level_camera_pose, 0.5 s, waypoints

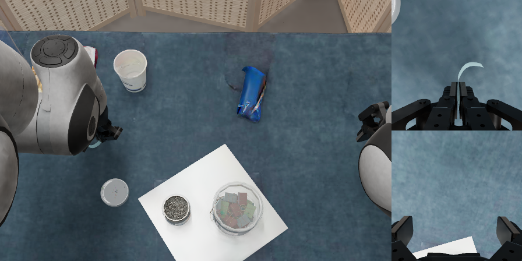R 300 690 236, 0 100 0, 27 0 -96, 85. L -207 869 361, 1 100 0, -89 0 45, 2. Camera 896, 0 92 39, 100 0 0
R575672309500600500527500404085 L448717340501600500411500545002

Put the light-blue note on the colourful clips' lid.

L456705336500600500414500551000
